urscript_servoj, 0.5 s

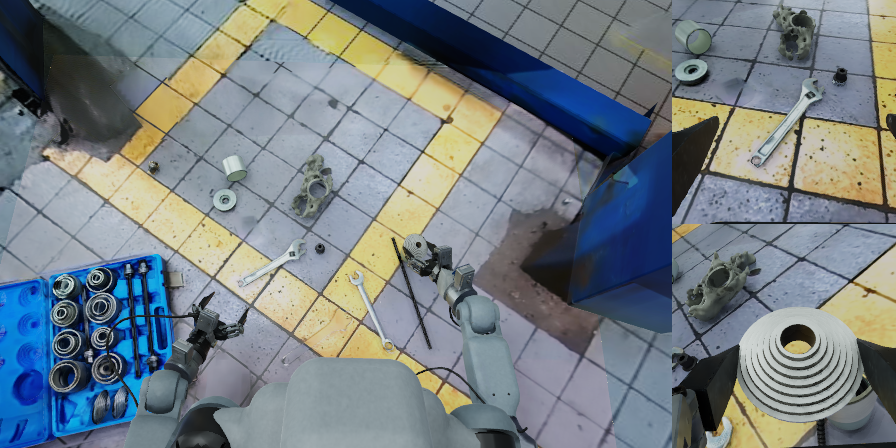R joints -75 66 26 91 27 -20 -21, 493 -206 186, 74 42 -52, 34 -91 -24, 73. L joints 117 -61 -47 -113 -24 1 23, 306 293 254, 80 -34 -49, -38 -93 3, 101. Camera 67 28 1577, 33 0 -94, 3 -100 1
servoj([-1.3132, 1.1467, 0.4518, 1.5814, 0.4683, -0.3539, -0.3660]) # right
rq_move(72) # right
servoj([2.0386, -1.0655, -0.8260, -1.9724, -0.4126, 0.0154, 0.4063]) # left
rq_move(0) # left

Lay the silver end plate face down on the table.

servoj([-1.3800, 1.1394, 0.5378, 1.6249, 0.6261, -0.3719, -0.4914]) # right
rq_move(175) # right
servoj([1.9836, -1.0470, -0.7463, -1.9378, -0.4299, -0.1085, 0.5191]) # left
